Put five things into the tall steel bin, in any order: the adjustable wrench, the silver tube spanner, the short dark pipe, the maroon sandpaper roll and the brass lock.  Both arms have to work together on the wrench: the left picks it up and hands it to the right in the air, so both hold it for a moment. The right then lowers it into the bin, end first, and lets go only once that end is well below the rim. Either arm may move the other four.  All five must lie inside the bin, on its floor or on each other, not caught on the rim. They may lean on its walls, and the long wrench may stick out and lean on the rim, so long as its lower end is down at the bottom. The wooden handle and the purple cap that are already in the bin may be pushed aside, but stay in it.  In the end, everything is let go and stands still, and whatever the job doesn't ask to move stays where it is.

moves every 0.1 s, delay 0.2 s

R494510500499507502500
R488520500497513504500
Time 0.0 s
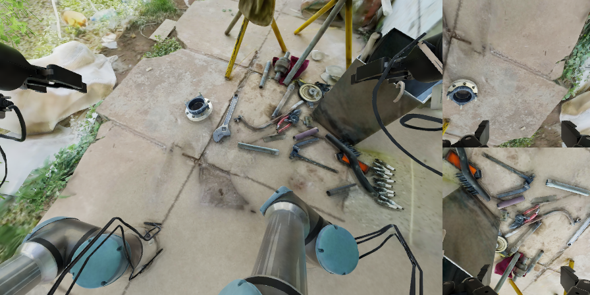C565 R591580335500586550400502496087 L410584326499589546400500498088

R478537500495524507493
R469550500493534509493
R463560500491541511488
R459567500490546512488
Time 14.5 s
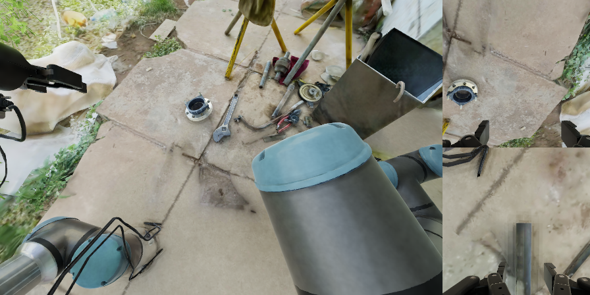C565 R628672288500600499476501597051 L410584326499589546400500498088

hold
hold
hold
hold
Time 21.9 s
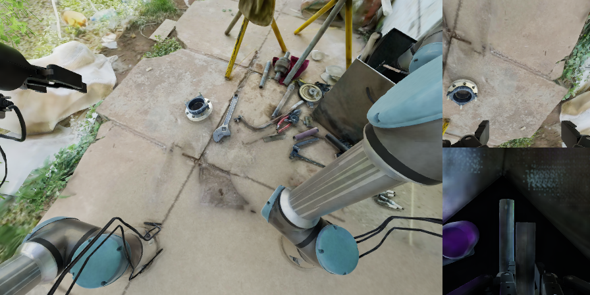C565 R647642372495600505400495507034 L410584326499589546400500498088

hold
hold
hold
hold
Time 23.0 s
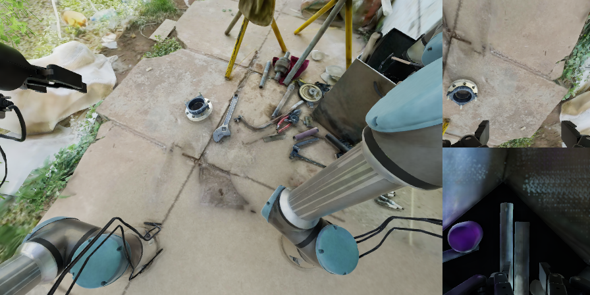C565 R647629372495600505400494507040 L410584326499589546400500498088

R491381494
R484388489500502500500
R477395484500504500500
R461412473500509500500
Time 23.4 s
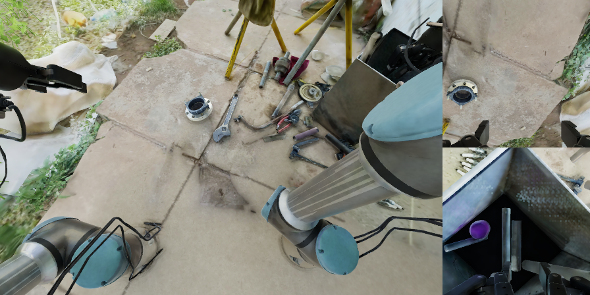C565 R645602371495600505400494508040 L410584326499589546400500498088

R448427464499513500500
R432447452499518499500
R421461444499521499500
R413473437498524499500
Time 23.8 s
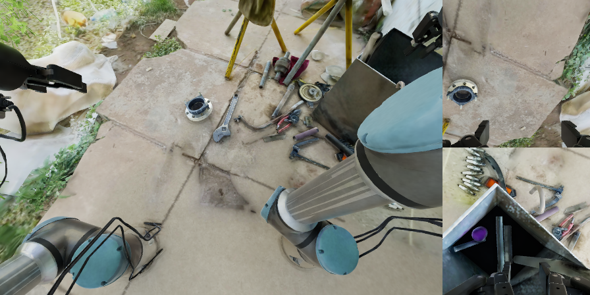C565 R636581364495600505401494516040 L410584326499589546400500498088

R408481434498525499500
R412491437498526499500
R416499441498526499500
R428512451498526499500
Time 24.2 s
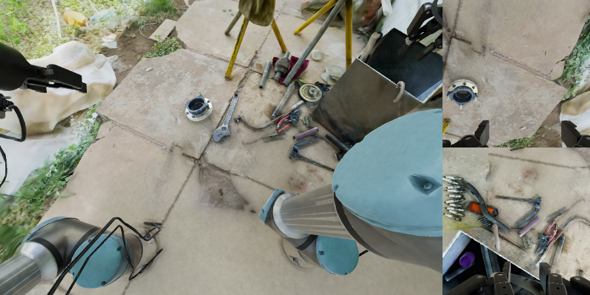C565 R615575349497600504406495535040 L410584326499589546400500498088

R438524460498525500500
R454540473498525500500
R466552484499524500500
R481569498499523499500
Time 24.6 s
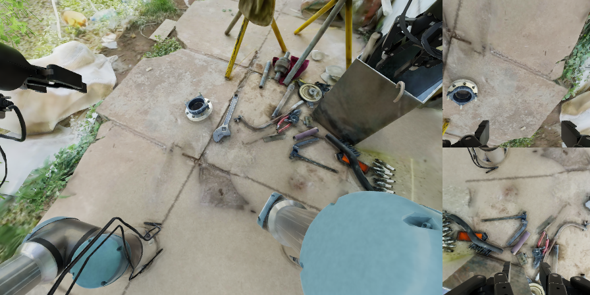C565 R598578337498600503416497554040 L410584326499589546400500498088

R493582509499522499500
R504594519499522499500
R512602525498522499500
R517607529498521500500
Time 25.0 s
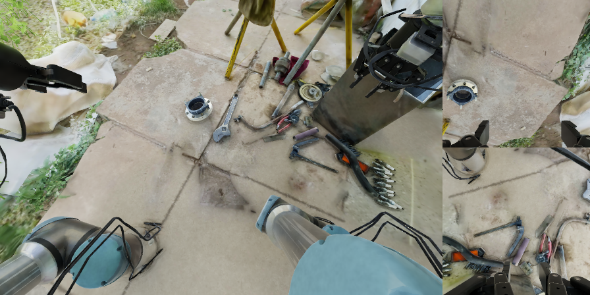C565 R594595337499600502428497569040 L410584326499589546400500498088

R519610531498521500500
R520612532498521500500
R520613532498521499500
R519611530499520499500
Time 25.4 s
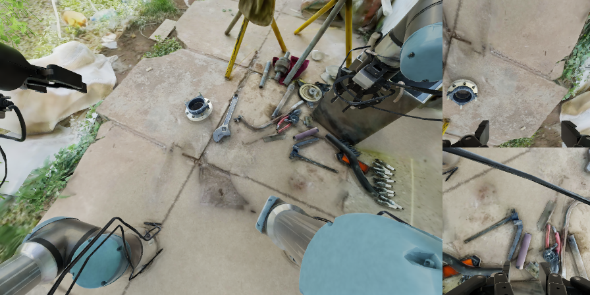C565 R599621345499600501442499581040 L410584326499589546400500498088

R517609527499518499500
R513603521499514500500
R509598515499510500500
R505587509499506500500
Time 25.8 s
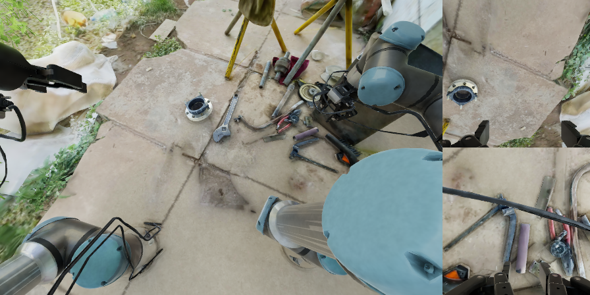C565 R603644352500600500454500589040 L410584326499589546400500498088

R503578504500504500500
R501555502
R500536500
R500520500
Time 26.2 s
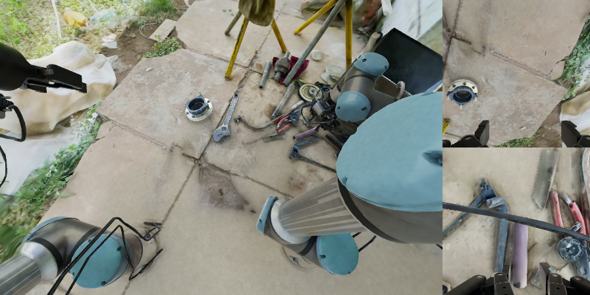C565 R604668355500600500460500592040 L410584326499589546400500498088

R500510500
R500505500
R500502500
hold
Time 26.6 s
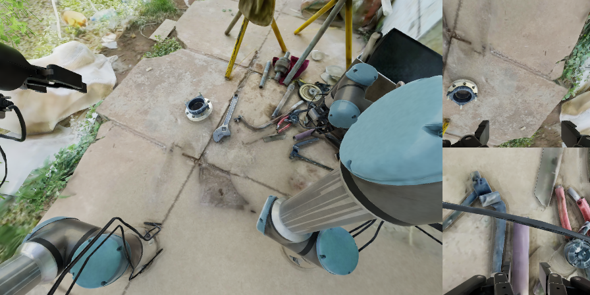C565 R604672355500600500461500592040 L410584326499589546400500498088

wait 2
R501508500
R502516500
R502524500
R502529500
R501526500
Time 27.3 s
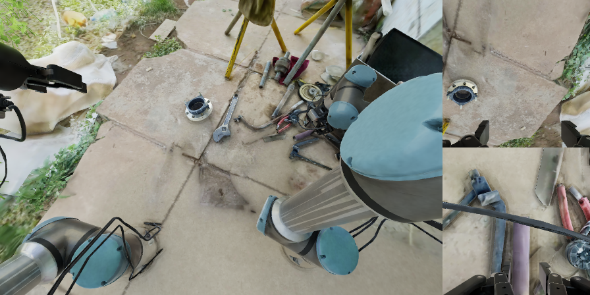C565 R605675355500600500461500592040 L410584326499589546400500498088

R501520500
R500513500
R500507500
R500503500500501500460
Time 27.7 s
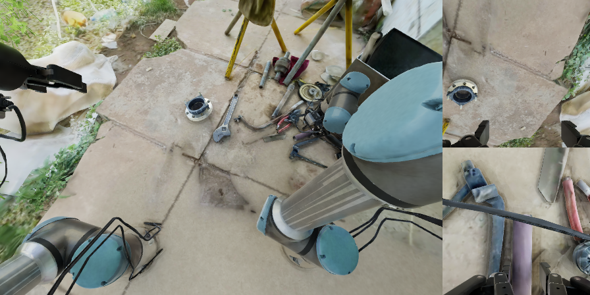C565 R605681355500600500461500592040 L410584326499589546400500498088

R500500500500501500460
R500500500500501500460
hold
R500499500499500500472
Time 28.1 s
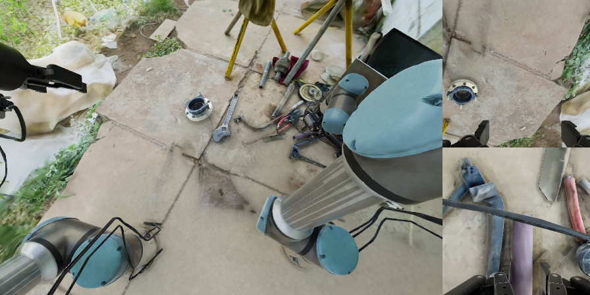C565 R605682355500600500461500592028 L410584326499589546400500498088

R500499500499500500475
R500499500499500500475
R500499500500500500475
hold
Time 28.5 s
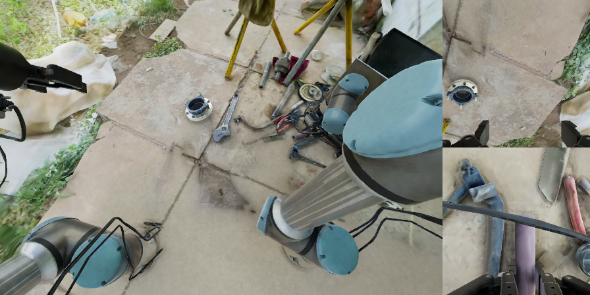C565 R605682355500600499462501592025 L410584326499589546400500498088

hold
R497485498
R494470496
R494444494500498500490
R494422494500497499490
R494402491499491499490
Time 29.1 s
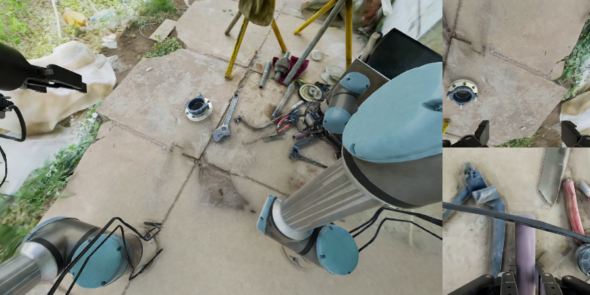C565 R604678354500600499462501592025 L410584326499589546400500498088

R495390488498486498490
R495382484497481498490
R495378482496477497490
R495376480496475497490
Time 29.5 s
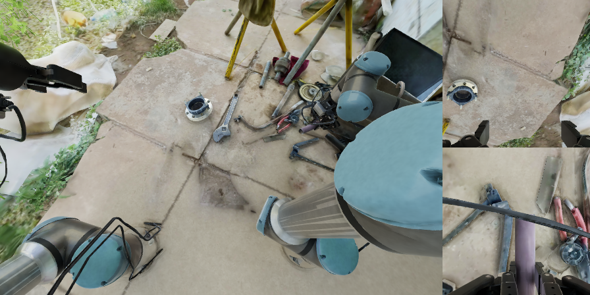C565 R603655352500600498454502589025 L410584326499589546400500498088

R494375479496474497490
R494375478496474497490
R494375478496474497490
R497379480496474497490
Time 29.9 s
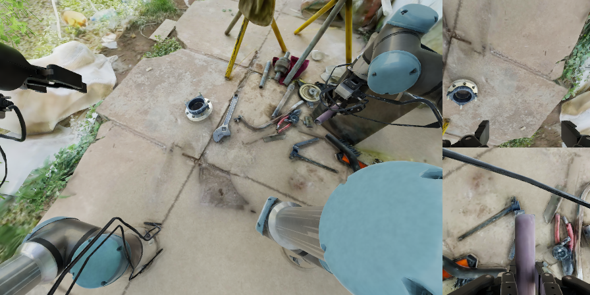C565 R602626347503600495437506578025 L410584326499589546400500498088

R500382483496474497490
R510395490495474497490
R519407497495473497490
R533428509495473497490
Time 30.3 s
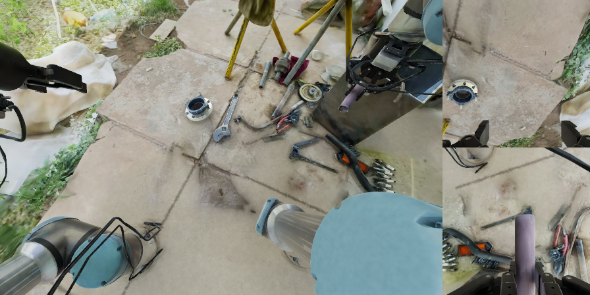C565 R602600344507600493424509564025 L410584326499589546400500498088

R546445520495473497490
R562467533495473497490
R575484543495473497490
R586499552495473497490
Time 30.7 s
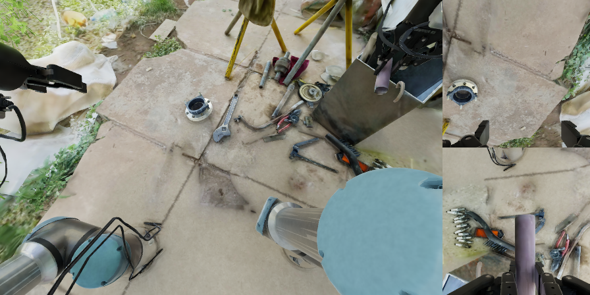C565 R610580346511599491411514543025 L410584326499589546400500498088

R594510558496473497490
R588514555496476498490
R579515549497479498490
R556511535498486498490
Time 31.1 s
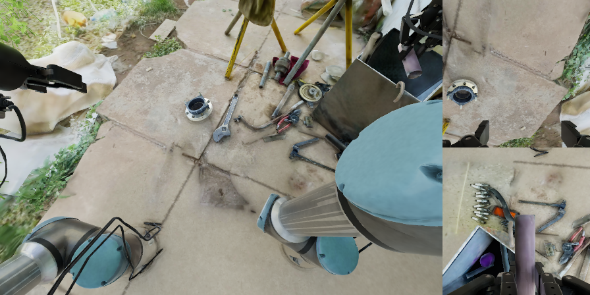C565 R630580359516598491404517521025 L410584326499589546400500498088

R536507522498491499490
R520503512499495499490
R510501506
R505500503
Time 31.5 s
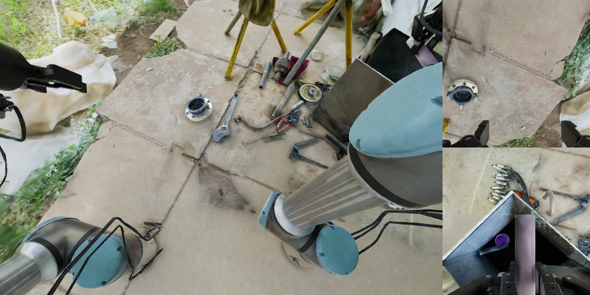C565 R643583367518598491402519509025 L410584326499589546400500498088

R503500501
R502499501
hold
hold
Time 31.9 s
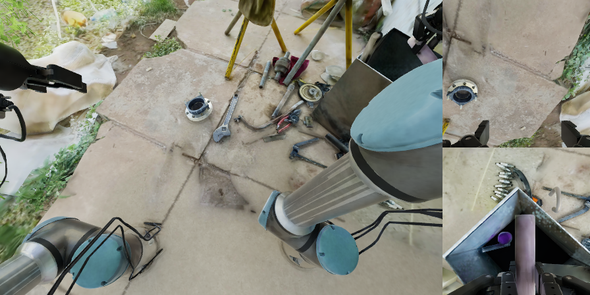C565 R644583368518598491402519508025 L410584326499589546400500498088

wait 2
R504516500
R508533500
R515560500
R520580500
R524595500
R526605500
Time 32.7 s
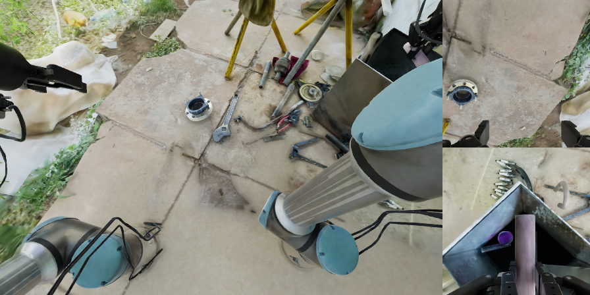C565 R647593369518598491402519508025 L410584326499589546400500498088

R526609500
R526611500
R522595500
R518580500
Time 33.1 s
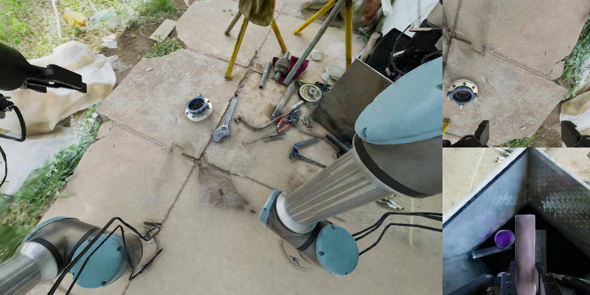C565 R654617369518598491402519508025 L410584326499589546400500498088

R514562500
R510549500
R507535500
R504524499
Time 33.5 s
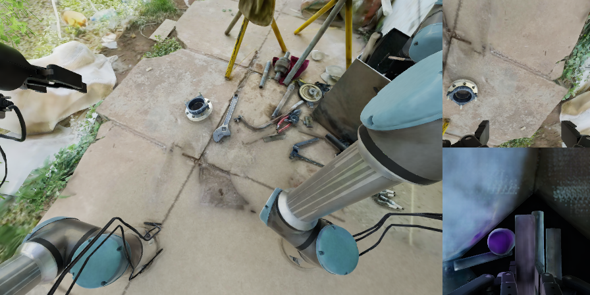C565 R658634370519598491402519508025 L410584326499589546400500498088

R502515499500500500515
R501510499500500500515
R500506499500500500515
R500504500500500500515
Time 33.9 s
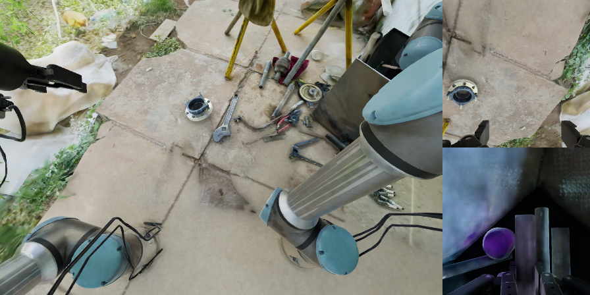C565 R659641370519598491402519508025 L410584326499589546400500498088

R500503500500500501512
R500502500
hold
hold
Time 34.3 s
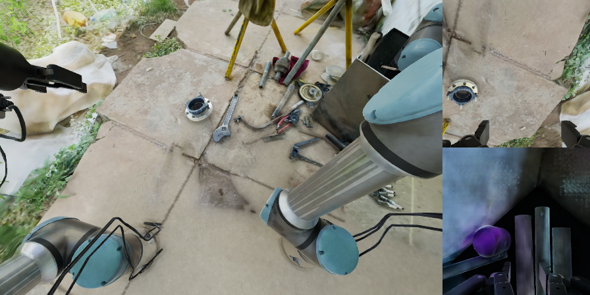C565 R659642370518598491402519508040 L410584326499589546400500498088

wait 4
R496485499
R492469499
R486441498
R480416499
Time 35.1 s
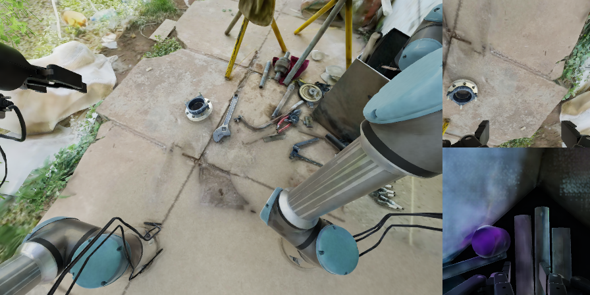C565 R659641369517598490402518508040 L410584326499589546400500498088

R476399498
R473388498
R471383497
R470381496
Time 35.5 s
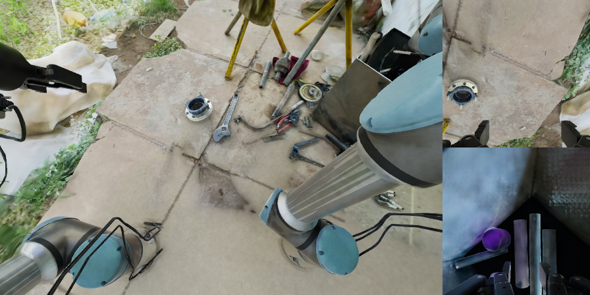C565 R655624369517598490402518508040 L410584326499589546400500498088

R463390490502500499500
R457399485504500500500
R443420474508500500506
R432438465511500501506
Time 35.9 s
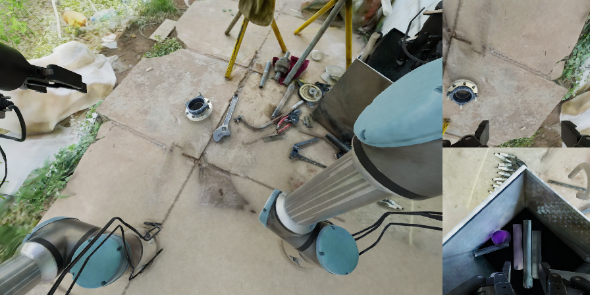C565 R647594368518598491402518508040 L410584326499589546400500498088

R419460454515500502511
R410477446518500502511
R410495446519500502512
R413509447520500502510
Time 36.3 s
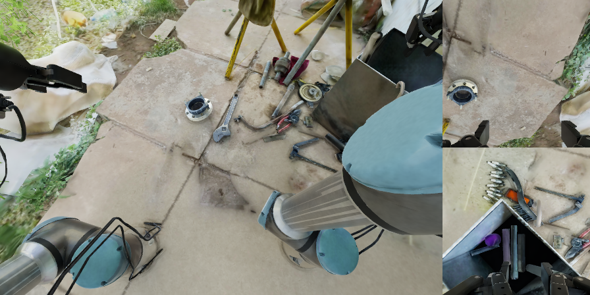C565 R631580359516599501402516510046 L410584326499589546400500498088

R425527456520500503509
R436541464519500503508
R452559477518500503500
R466574487517500502500
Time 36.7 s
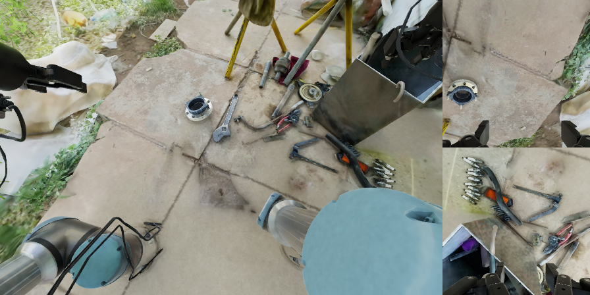C565 R613581348514598515402512512056 L410584326499589546400500498088

R481590499516500502500
R493602507516500502500
R501611513515500502500
R506616516515500502500
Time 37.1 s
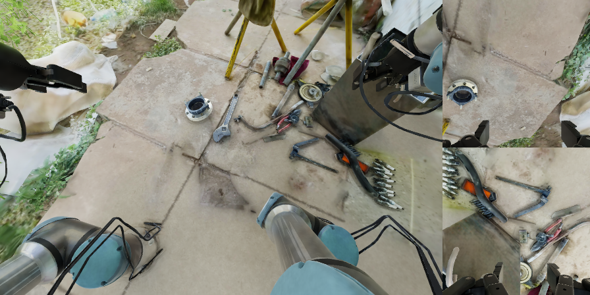C565 R604601345511595530401507514059 L410584326499589546400500498088

R508618517514500502500
R509620517514500502500
R508617519513500502500
R508614520512500501500
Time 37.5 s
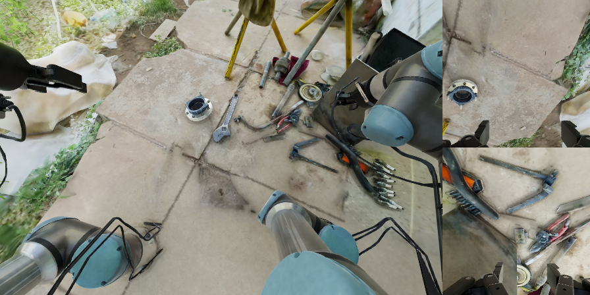C565 R606629349510590542401504515059 L410584326499589546400500498088

R507605525510500501500
R506596529507500501500
R505583530505501501500
R504572531
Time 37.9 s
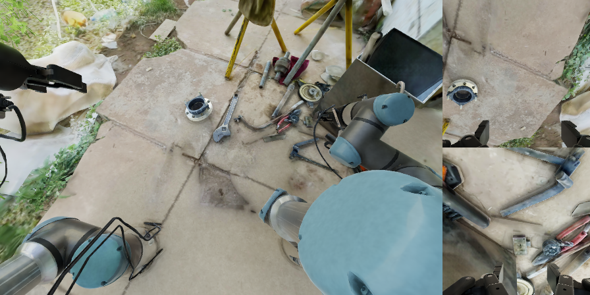C565 R608653355508586550401501515059 L410584326499589546400500498088

R502551523
R501533515
R501518509
R501508505
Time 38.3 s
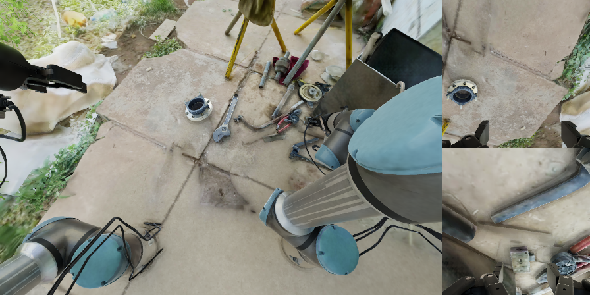C565 R609672362508585552401500515059 L410584326499589546400500498088

R500503502
hold
R500498499
R500497499
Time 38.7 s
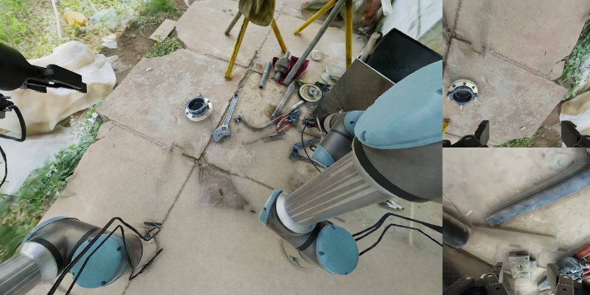C565 R609674363508585553401500516059 L410584326499589546400500498088

R500496499
R500496499
R500496499
R500496498
R500497498
R500497498
R500497498
R500497498
R500497498
R500497498
R500498499
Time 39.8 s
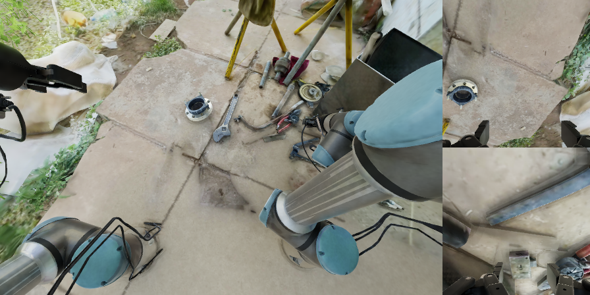C565 R609674364508585553401500516059 L410584326499589546400500498088

R499498499
hold
hold
hold
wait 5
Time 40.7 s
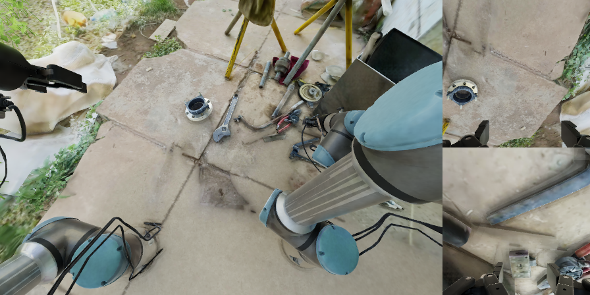C565 R609674363508585553401500516059 L410584326499589546400500498088

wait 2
R501507504500499500500
R502514508
R503521513
R503525516
R503522514
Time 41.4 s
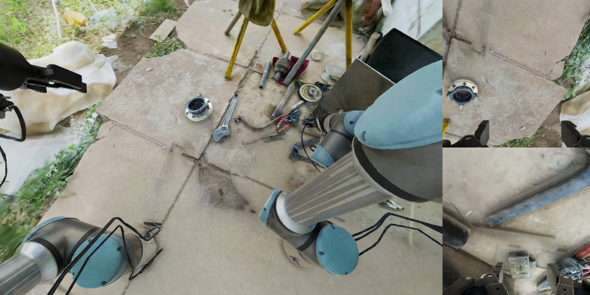C565 R609675364508585552401500515059 L410584326499589546400500498088

R502518511
R502511508
R501507505
R501503503500500500460
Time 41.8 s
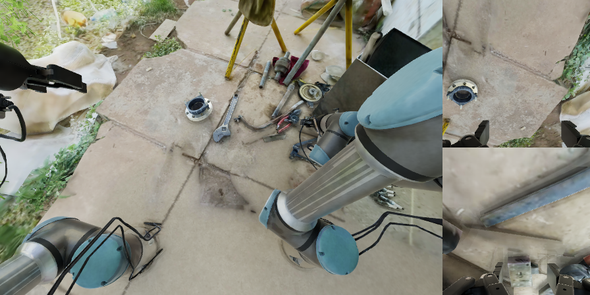C565 R609681367508585552401500515059 L410584326499589546400500498088

R501501501500500500460
R501500501500500500460
hold
R500500500500500500460
